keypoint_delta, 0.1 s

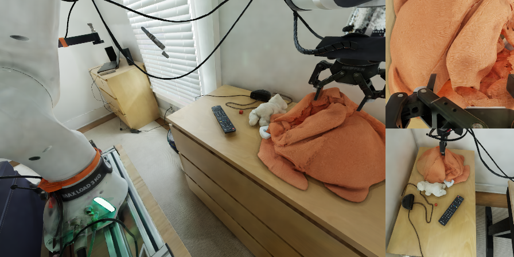R 351 263 366, 0 100 1, -63 -1 78, 88. Camera 427, -9 61 79, 99 15 0

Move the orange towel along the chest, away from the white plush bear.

R505521502499500504504500496
